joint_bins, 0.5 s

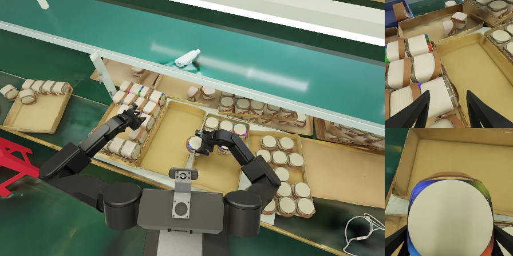R joints -36 28 42 -94 -58 41 67, 398 -44 191, 6 67 -74, 99 -13 -3, 83. L joints 50 -64 -58 102 69 -4 -31, 501 270 292, 69 -47 -56, -60 -80 -7, 45. Camera -130 -40 1279, 50 3 -86, 6 -100 0

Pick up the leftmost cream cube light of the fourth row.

141 148 125 115 137 121 135 109 128 137 132 112 135 157 125 84
